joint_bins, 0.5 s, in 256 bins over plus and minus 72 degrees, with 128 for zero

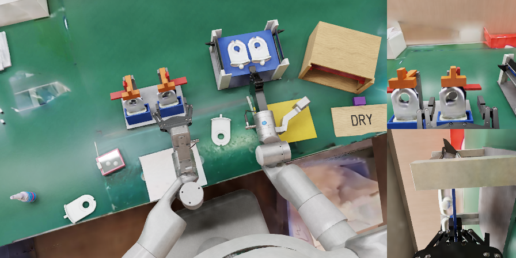R joints -9 10 -12 -78 106 -17 24, 504 -264 75, 99 -15 0, 0 0 -100, 4. L joints -7 13 59 -88 -18 -6 50, 463 0 121, 99 -10 -11, -10 -99 0, 70. Camera 173 37 1036, 22 -8 -97, -33 -94 0

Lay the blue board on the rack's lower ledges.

129 129 126 132 130 128 131 0 128 128 128 128 128 128 128 255
